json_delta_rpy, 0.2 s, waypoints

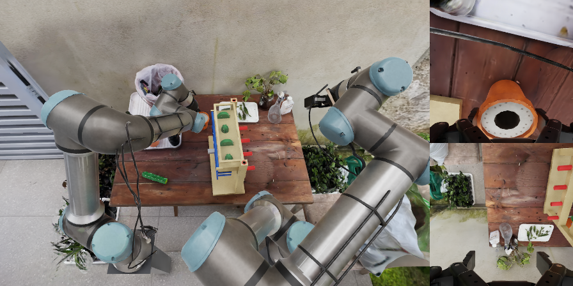R 376 -366 428, 49 1 -87, 0 100 1, 88. L 606 46 53, 9 -37 -93, 97 26 -1, 80. Camera -134 -17 1036, 52 0 -85, 0 -100 0

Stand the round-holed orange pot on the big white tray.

{"left": {"position": {"x": 0.4, "y": 2.3, "z": 61.5}, "rotation": {"roll": 0.3, "pitch": -0.5, "yaw": 0.1}, "grip": 0.82}}
